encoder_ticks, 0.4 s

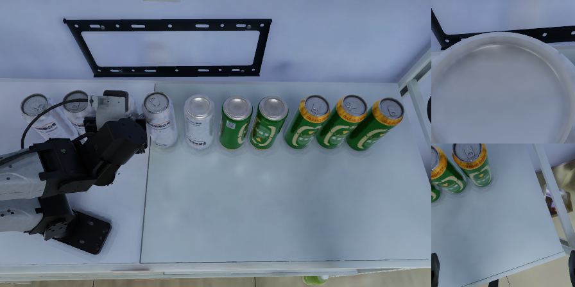R joints -12 77 97 -83 -7 -12, 278 -349 309, 46 2 -89, 4 -100 -1, 98. L joints -41 51 18 -15 -48 -39, 245 266 108, 82 28 -50, 32 -95 -1, 75. Camera -22 -20 713, 42 11 -90, 33 -94 4
1911,2926,3154,1102,1972,1907,98,1586,2631,2250,1877,1496,1600,75

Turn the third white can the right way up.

1911,2926,3154,1103,1972,1907,98,1581,2628,2261,1861,1479,1590,35
